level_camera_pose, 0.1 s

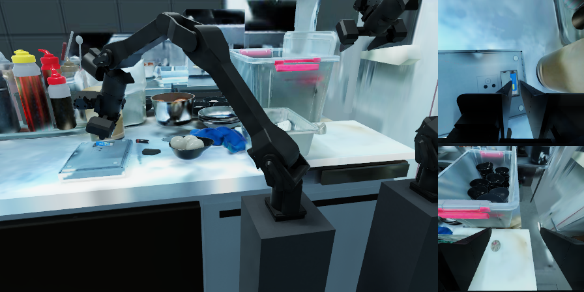R 403 54 887, -12 65 75, 98 -2 17, 86. L -332 275 767, -40 90 18, -7 -23 97, 13. Camera 335, 0 38 93, 100 1 0
R601513472488565575598498517086 L417569442460590518493477597013

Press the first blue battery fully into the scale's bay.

L415569442465592519509484598000
